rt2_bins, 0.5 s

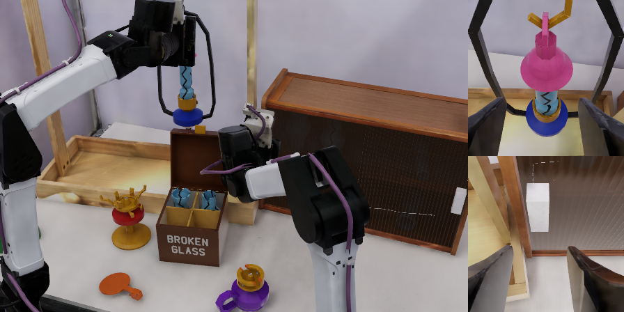R 440 -51 184, 97 -7 -25, -7 -100 0, 45. L 465 158 423, 97 16 -20, 16 -99 -1, 58. Camera -545 -301 884, 79 26 -55, 31 -95 0

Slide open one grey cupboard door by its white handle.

0 128 128 128 128 128 128 121 129 127 129 128 127 130 84
